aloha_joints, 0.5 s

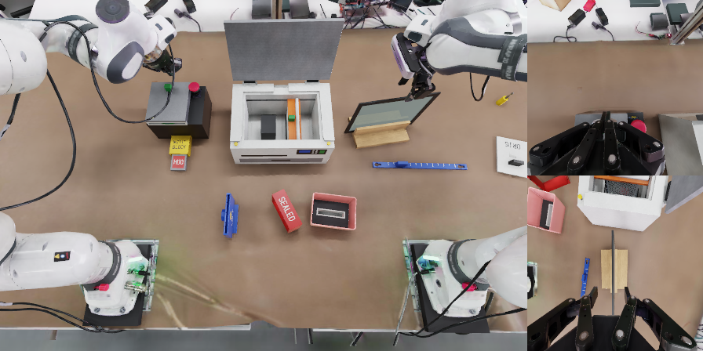R joints 30 -4 -13 -128 -2 124 -80, 490 -382 244, -3 -1 -100, 99 14 -3, 55. L joints 5 12 -20 -124 21 153 -30, 616 366 193, 33 2 -94, -3 -100 -3, 1. Camera -14 35 938, 32 2 -95, 0 -100 -2
[0.096, 0.217, -0.355, -2.166, 0.364, 2.676, -0.529, 0.01, 0.521, -0.066, -0.229, -2.231, -0.038, 2.162, -1.399, 0.64]

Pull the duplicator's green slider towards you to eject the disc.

[0.131, 0.229, -0.346, -2.206, 0.338, 2.749, -0.487, 0.00, 0.521, -0.066, -0.229, -2.231, -0.038, 2.162, -1.399, 0.65]
